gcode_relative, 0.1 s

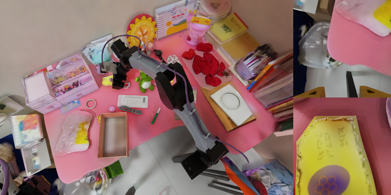R 558 -56 13, 26 51 -82, 89 -45 0, 83. L 219 300 239, 41 8 -91, 17 -98 -1, 24. Camera 115 10 702, 34 -21 -92, -52 -85 0

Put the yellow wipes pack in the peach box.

T1 G91 G1 X0.0 Y0.0 Z0.0 A0.0 B-0.3 C-0.2 S77.1
T2 G91 G1 X0.0 Y0.0 Z0.0 A0.0 B0.0 C0.0 S23.5
